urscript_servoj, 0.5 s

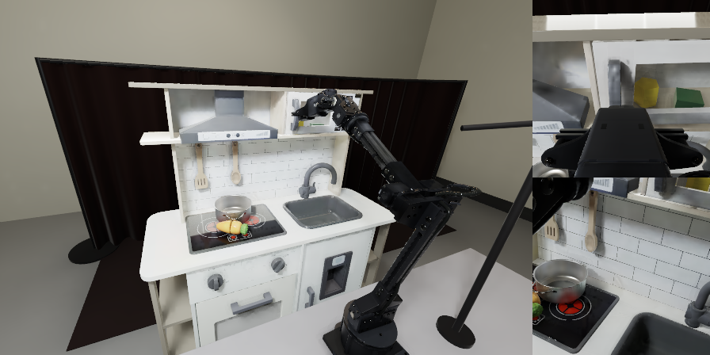R joints -7 -12 -16 7 46 -5, 364 -35 320, 95 -4 -30, -4 -100 -2, 0. Camera -197 337 396, 84 -40 -37, -42 -91 3
servoj([-0.1260, -0.2072, -0.2795, 0.1149, 0.7994, -0.0956])
rq_move(255)

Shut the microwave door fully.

servoj([-0.1119, -0.1736, -0.3187, 0.0953, 0.8114, -0.0820])
